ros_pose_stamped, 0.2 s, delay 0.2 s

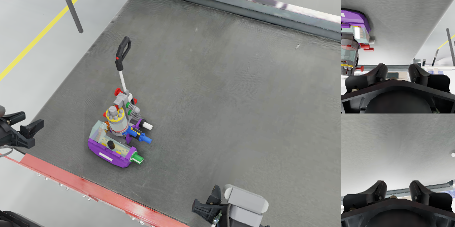R 282 -283 171, 75 12 -65, -3 99 14, 39. L 287 271 179, 82 -5 -57, 5 100 -1, 39. Camera 131 -195 760, 46 17 -87, 35 -94 0
right_pose: {position: {x: 0.2821, y: -0.2835, z: 0.1714}, orientation: {x: 0.013, y: 0.909, z: 0.071, w: 0.411}}
right_gripper: {position: 0.0392}
left_pose: {position: {x: 0.2869, y: 0.2706, z: 0.1786}, orientation: {x: 0.020, y: 0.887, z: -0.016, w: 0.462}}
left_gripper: {position: 0.0389}

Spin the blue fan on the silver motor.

right_pose: {position: {x: 0.2883, y: -0.3169, z: 0.1716}, orientation: {x: 0.019, y: 0.895, z: 0.016, w: 0.445}}
right_gripper: {position: 0.0400}
left_pose: {position: {x: 0.2870, y: 0.2707, z: 0.1786}, orientation: {x: 0.021, y: 0.887, z: -0.016, w: 0.462}}
left_gripper: {position: 0.0400}
